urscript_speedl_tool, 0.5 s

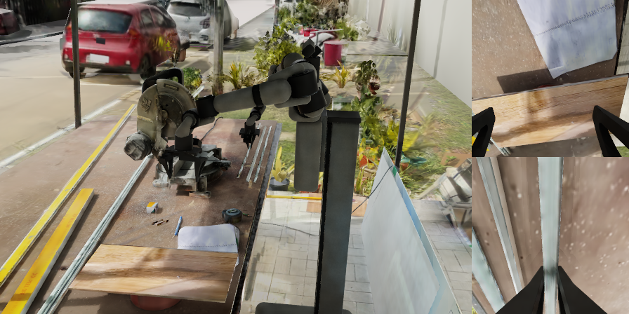R 73 820 2410, 0 99 14, -99 -2 15, 11. L -164 577 1404, -3 100 -8, 96 1 -29, 89. Camera 853, 0 34 94, 100 0 0

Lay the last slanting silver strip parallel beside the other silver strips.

speedl(in_tool([-0.011, -0.002, 0.019, 0.00, 0.00, 0.00]), a=5) # right
rq_move(255) # right
speedl(in_tool([0.000, 0.000, 0.000, 0.00, 0.00, 0.00]), a=5) # left
rq_move(1) # left
